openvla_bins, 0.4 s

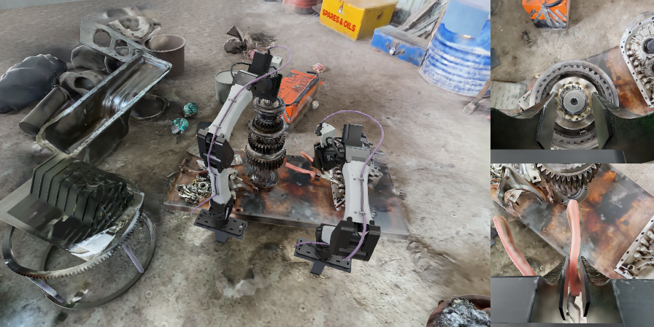R 265 -3 1023, -42 -9 90, 86 -36 37, 13. L 101 -275 1097, 41 -19 89, 88 34 -33, 45. Camera 1095, 1 -70 -72

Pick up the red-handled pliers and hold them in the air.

128 128 128 128 128 128 0 128 128 128 128 130 128 182
